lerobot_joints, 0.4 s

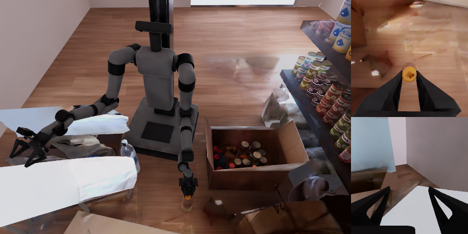R joints -11 9 22 -107 9 35 -4, 688 -400 598, 96 -24 -11, -25 -97 0, 89. L joints 12 1 12 -97 -2 53 -2, 511 287 188, 52 12 -85, 22 -98 -1, 31. Torso joints 150. Base. Camera 982 323 1347, -66 -15 -74, -22 97 0
{"right_j1.pos": -11.3, "right_j2.pos": 9.2, "right_j3.pos": 22.2, "right_j4.pos": -106.8, "right_j5.pos": 8.7, "right_j6.pos": 34.8, "right_j7.pos": -4.0, "right_grip.pos": 99, "left_j1.pos": 12.3, "left_j2.pos": 1.2, "left_j3.pos": 12.2, "left_j4.pos": -97.3, "left_j5.pos": -1.8, "left_j6.pos": 52.9, "left_j7.pos": -2.0, "left_grip.pos": 34, "t1.pos": 150.4, "forward.pos": 0.0, "left.pos": 0.0, "turn_left.pos": 0.0}

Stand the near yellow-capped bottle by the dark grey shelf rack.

{"right_j1.pos": -11.3, "right_j2.pos": 9.2, "right_j3.pos": 22.2, "right_j4.pos": -106.8, "right_j5.pos": 8.7, "right_j6.pos": 34.8, "right_j7.pos": -4.0, "right_grip.pos": 99, "left_j1.pos": 12.2, "left_j2.pos": 0.9, "left_j3.pos": 11.8, "left_j4.pos": -97.0, "left_j5.pos": -2.2, "left_j6.pos": 52.5, "left_j7.pos": -2.1, "left_grip.pos": 63, "t1.pos": 150.4, "forward.pos": -0.1, "left.pos": 0.0, "turn_left.pos": 0.0}
